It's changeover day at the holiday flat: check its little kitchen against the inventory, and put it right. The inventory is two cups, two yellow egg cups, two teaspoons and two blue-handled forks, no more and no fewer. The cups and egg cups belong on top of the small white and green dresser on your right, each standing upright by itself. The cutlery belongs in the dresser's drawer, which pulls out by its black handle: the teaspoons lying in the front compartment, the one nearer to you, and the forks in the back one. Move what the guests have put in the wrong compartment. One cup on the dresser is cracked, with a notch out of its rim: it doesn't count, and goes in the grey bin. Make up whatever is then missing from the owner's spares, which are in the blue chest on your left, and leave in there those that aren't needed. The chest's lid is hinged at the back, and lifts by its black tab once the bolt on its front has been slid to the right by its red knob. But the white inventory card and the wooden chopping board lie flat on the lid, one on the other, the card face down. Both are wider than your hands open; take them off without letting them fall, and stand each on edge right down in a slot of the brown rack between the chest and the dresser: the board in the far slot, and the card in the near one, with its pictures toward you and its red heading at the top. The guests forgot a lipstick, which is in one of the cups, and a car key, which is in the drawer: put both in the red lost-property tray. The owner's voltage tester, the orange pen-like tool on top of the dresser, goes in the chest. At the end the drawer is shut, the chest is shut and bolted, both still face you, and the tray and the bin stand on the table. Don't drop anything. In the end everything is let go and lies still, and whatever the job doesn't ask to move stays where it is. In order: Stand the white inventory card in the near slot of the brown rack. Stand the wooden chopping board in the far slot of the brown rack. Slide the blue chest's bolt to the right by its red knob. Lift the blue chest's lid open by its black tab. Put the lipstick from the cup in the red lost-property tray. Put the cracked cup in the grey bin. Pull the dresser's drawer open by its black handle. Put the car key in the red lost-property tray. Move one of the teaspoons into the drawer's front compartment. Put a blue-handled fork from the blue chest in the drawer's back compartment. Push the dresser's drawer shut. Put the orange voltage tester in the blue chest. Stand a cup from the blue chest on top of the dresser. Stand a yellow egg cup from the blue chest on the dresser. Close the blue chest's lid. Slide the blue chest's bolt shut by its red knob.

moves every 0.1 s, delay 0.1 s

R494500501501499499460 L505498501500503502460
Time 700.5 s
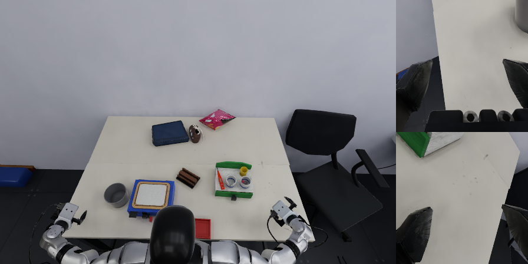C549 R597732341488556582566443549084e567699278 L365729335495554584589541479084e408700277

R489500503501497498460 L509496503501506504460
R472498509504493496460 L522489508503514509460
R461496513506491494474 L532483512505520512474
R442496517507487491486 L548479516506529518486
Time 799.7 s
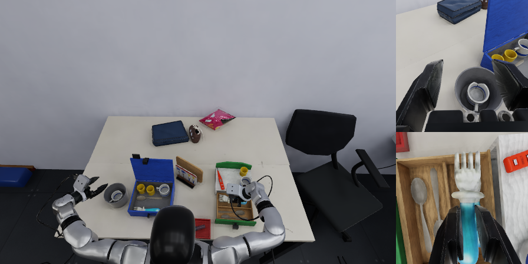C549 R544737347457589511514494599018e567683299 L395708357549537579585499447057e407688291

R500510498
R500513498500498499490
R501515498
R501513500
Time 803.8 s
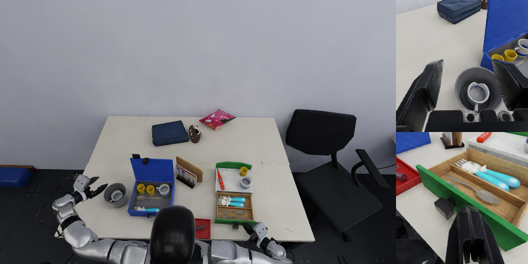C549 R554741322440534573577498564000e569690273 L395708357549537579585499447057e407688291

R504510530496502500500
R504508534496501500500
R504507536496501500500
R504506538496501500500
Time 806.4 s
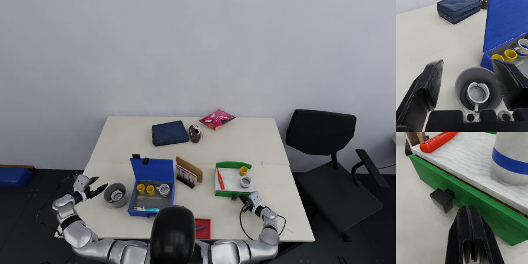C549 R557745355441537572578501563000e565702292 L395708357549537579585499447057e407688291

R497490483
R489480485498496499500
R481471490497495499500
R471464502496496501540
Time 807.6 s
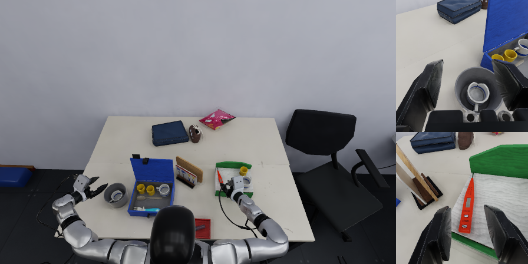C549 R535726367461544581592519533041e568686293 L395708357549537579585499447057e407688291

R494507504467506478500
R500510501470503479500
R505514498475503482500e480506534
R507513498484502489500e485510521
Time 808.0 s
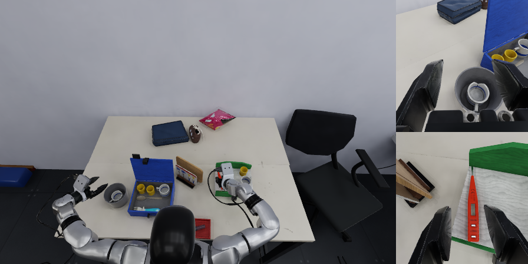C549 R531726371481574564597506521041e563684306 L395708357549537579585499447057e407688291

R505507501491501494500
R503498504498500498500
R501498503
R499498501
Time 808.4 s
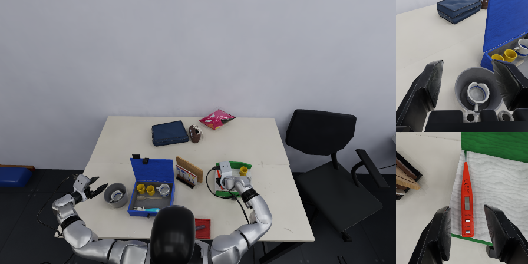C549 R533729371488583554598501519041e560687311 L395708357549537579585499447057e407688291

R499497502
R499497502
R499497502
R499498501
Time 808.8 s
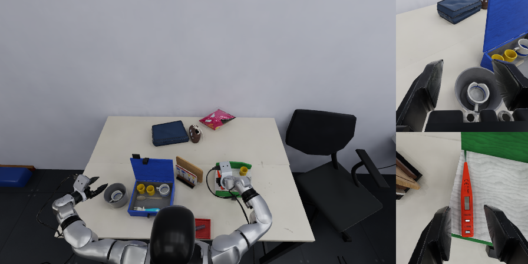C549 R532729371488583554598502519041e560687311 L395708357549537579585499447057e407688291

hold
hold
hold
hold
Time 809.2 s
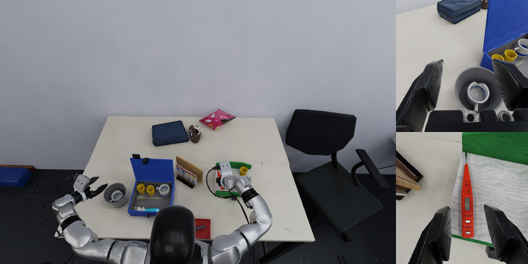C549 R532729371488583555598502520041e560687311 L395708357549537579585499447057e407688291

R500502502
R500505504501501500500
R500511508
R499517510
R500517510e490516507
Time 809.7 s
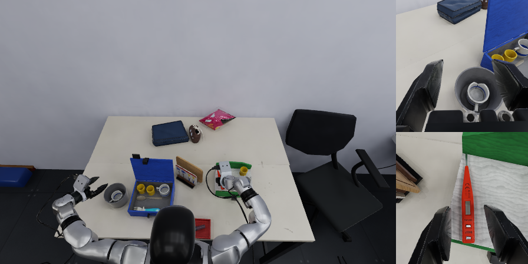C549 R532731373487582556598502519041e559688312 L395708357549537579585499447057e407688291

R501515509e490516506
R502509506
R503503506
R501502502
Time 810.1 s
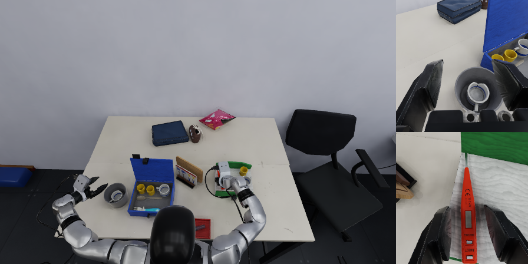C549 R532736375488582556598502519041e556693313 L395708357549537579585499447057e407688291

hold
hold
hold
R499501500499500499467
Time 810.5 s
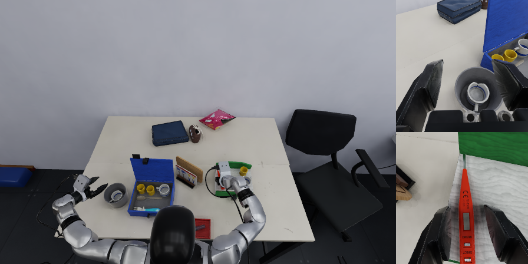C549 R532736376488582556598502518041e556693313 L395708357549537579585499447057e407688291

R499501500499500499467
R498501499499500500480
R498501499500500500491
R499501499500500500491
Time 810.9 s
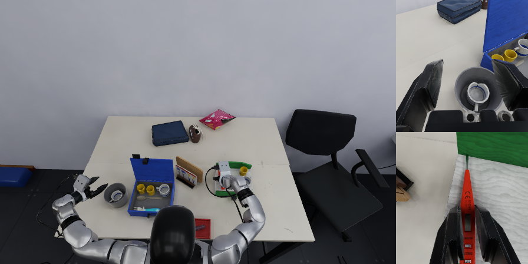C549 R532736376489582556598501518017e556693314 L395708357549537579585499447057e407688291

R499501499500500500491
hold
hold
hold
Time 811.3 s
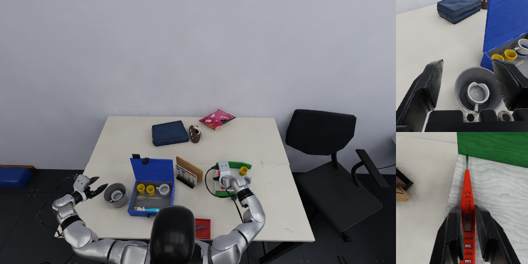C549 R532736376490582556598500518017e556693314 L395708357549537579585499447057e407688291

hold
R499499499
R499498499
R500493499
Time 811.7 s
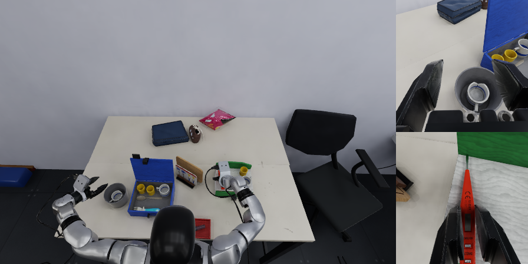C549 R532736376490582556598500518017e556693314 L395708357549537579585499447057e407688291

R501489500
R500480500500499500490
R500470502502499501490
R495462496502493503490e503491500
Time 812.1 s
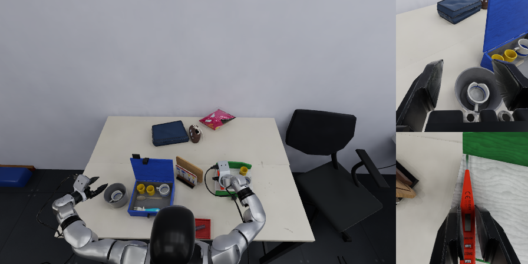C549 R531733375488583555598502519017e556691314 L395708357549537579585499447057e407688291

R489459490502487506490e504491498
R477455483504479510490
R469456476506473511490
R456462474509471512490
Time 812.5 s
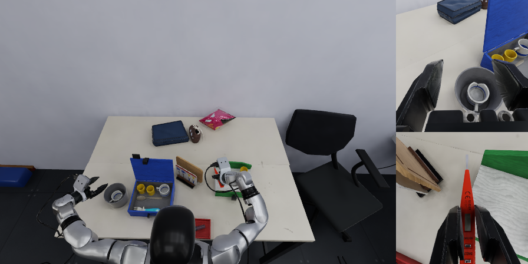C549 R526720370470580552593511536017e558688313 L395708357549537579585499447057e407688291

R447469473511470511490
R438481475514474509490
R433489478517477507490
R429496481518479504490
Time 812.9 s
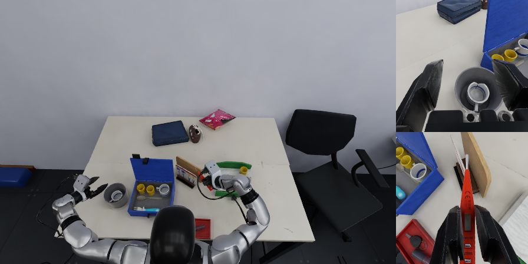C549 R506712360443569545572516568017e557689313 L395708357549537579585499447057e407688291

R429499484519481501490
R430506486518482496490
R432509488518482494490
R438513490516480490490
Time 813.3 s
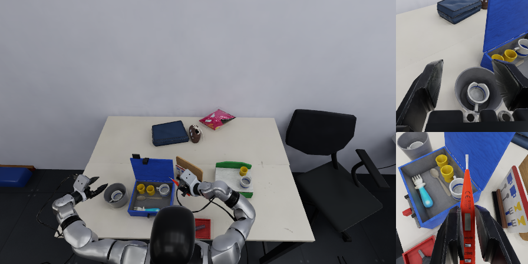C549 R478713352429559539550503587017e546696320 L395708357549537579585499447057e407688291

R443515493514478487490
R452515496509474483490
R459516497506471480490
R471522501503472479490
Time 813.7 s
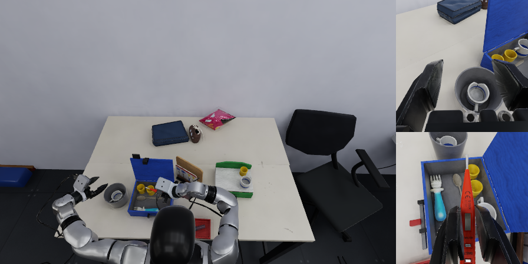C549 R457717347428565523518486597017e530692327 L395708357549537579585499447057e407688291

R479529502501474480490
R488538506500480484490
R492543508501486488490
R498543509502493494490
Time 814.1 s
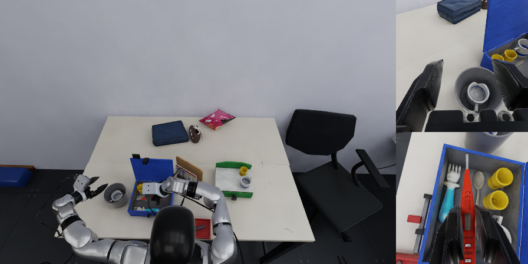C549 R448727344439579499483488598017e516685329 L395708357549537579585499447057e407688291

R501541510503498497490
R502528508504499499490
R501516508504500499490
R500506507504500500490
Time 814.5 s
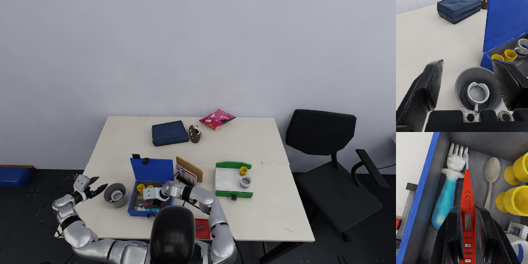C549 R448741345442581496478489597017e511691327 L395708357549537579585499447057e407688291

R500502506
R500499504
R500499504
R500499504
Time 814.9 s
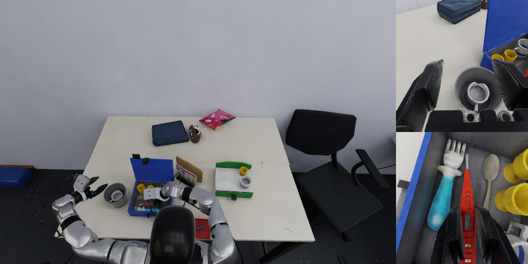C549 R448742346442581497479488597017e511692326 L395708357549537579585499447057e407688291

R501499504
R500499503
R500498502
R500498502
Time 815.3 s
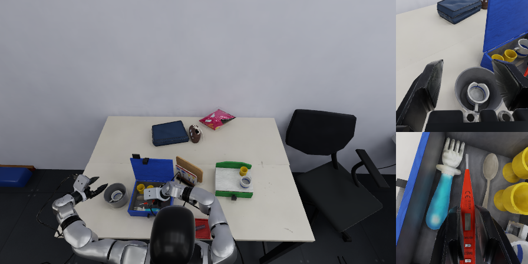C549 R448742346442582498479487597017e511692326 L395708357549537579585499447057e407688291

hold
hold
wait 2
R500503500500499500490
R500506500500498500490
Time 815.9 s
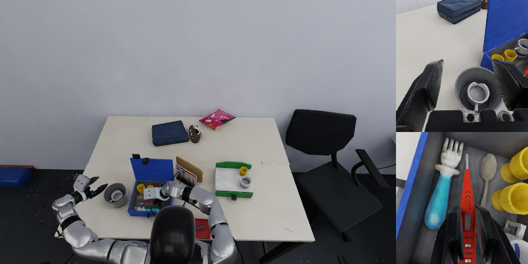C549 R448742347442582499478486597017e511691326 L395708357549537579585499447057e407688291

R500511501
R500516499499498499490
R501513499
R501509500
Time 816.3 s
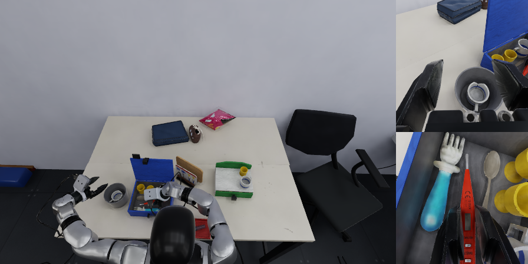C549 R447745347442582498476486596017e510693325 L395708357549537579585499447057e407688291

R501505499
R500504498
R500503498499500500514
R501503498499500500512
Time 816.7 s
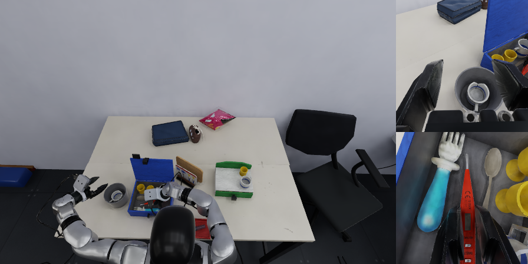C549 R448746347443582498476486596018e509693325 L395708357549537579585499447057e407688291

R501503497499500500508
R500503497
R501502499
hold
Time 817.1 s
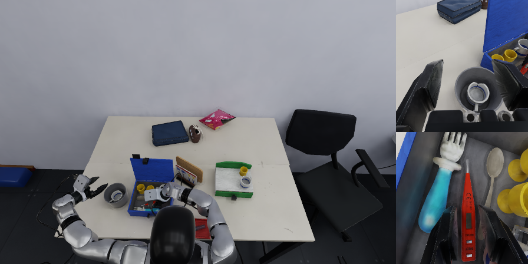C549 R448746347442582497476486596028e509694325 L395708357549537579585499447057e407688291

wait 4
R502497500
R504495500
R505487498
R504480495
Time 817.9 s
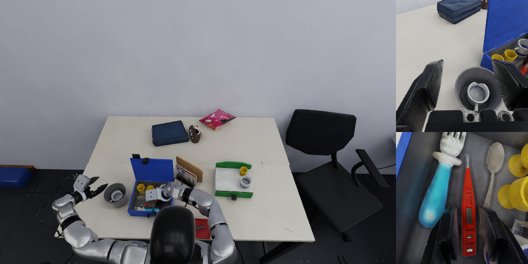C549 R449746347443582498476486596028e510694325 L395708357549537579585499447057e407688291

R501472492498502500500
R499469490497504499500
R503469499496511498500
R509471508495516498500
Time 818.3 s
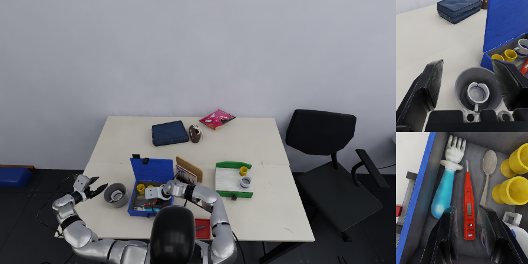C549 R451739346444583498478487597028e514689328 L395708357549537579585499447057e407688291

R517479519493520497500
R522486525492522496500
R521495523493519496500
R518500519494516497500
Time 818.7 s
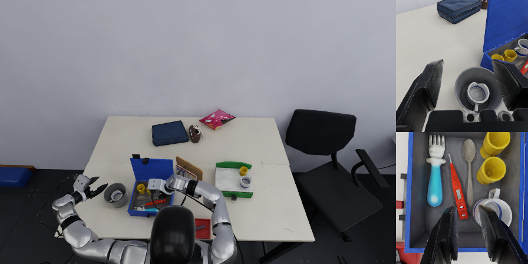C549 R456732351449586504498494600028e516684329 L395708357549537579585499447057e407688291

R509503511496510498500
R503504505497506499500
R500502502499503500500
hold
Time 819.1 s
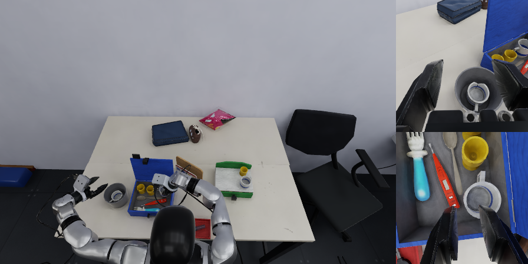C549 R461733356453588507513499599028e515684329 L395708357549537579585499447057e407688291

hold
R498498500
R498498500
R499498500
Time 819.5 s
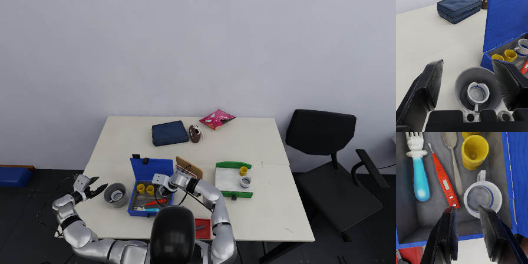C549 R461734356453588507514500599028e515684329 L395708357549537579585499447057e407688291

hold
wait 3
R499503500
R498506500
R496513501
